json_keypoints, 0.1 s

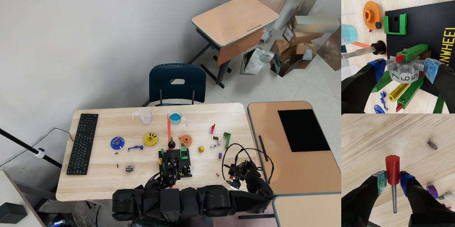R 185 -353 44, 7 12 -99, 44 89 14, 18. L 245 -36 91, 58 -23 -78, -81 -4 -59, 56. Camera -87 -10 1242, 50 0 -87, -3 -100 -2
{"right": {"points": [176.6, -367.6, 163.0, 176.9, -369.8, 41.5, 193.7, -336.0, 46.9]}, "left": {"points": [175.9, -8.3, 185.4, 214.6, -37.2, 69.2, 276.0, -34.3, 113.7]}}

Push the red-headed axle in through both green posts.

{"right": {"points": [184.4, -366.6, 157.6, 179.3, -369.6, 37.2, 186.8, -347.1, 38.6]}, "left": {"points": [175.8, -8.3, 185.4, 220.1, -36.9, 73.1, 270.4, -34.5, 109.6]}}
